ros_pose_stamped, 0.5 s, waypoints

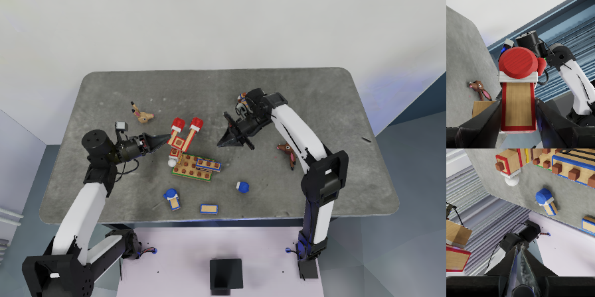R 304 -2 220, -30 81 -51, -33 -59 -74, 3. L 285 153 295, 41 -91 -4, -42 -23 88, 31. Camera -90 -9 918, 48 0 -88, 0 -100 0
right_pose: {position: {x: 0.3040, y: -0.0021, z: 0.2202}, orientation: {x: -0.865, y: 0.081, z: 0.213, w: 0.447}}
right_gripper: {position: 0.0031}
left_pose: {position: {x: 0.2855, y: 0.1531, z: 0.2948}, orientation: {x: 0.721, y: -0.029, z: 0.308, w: 0.620}}
left_gripper: {position: 0.0309}

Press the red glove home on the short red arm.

right_pose: {position: {x: 0.2865, y: 0.0145, z: 0.2127}, orientation: {x: -0.864, y: 0.085, z: 0.224, w: 0.442}}
right_gripper: {position: 0.0025}
left_pose: {position: {x: 0.2287, y: 0.1602, z: 0.2604}, orientation: {x: 0.773, y: -0.184, z: 0.309, w: 0.522}}
left_gripper: {position: 0.0000}
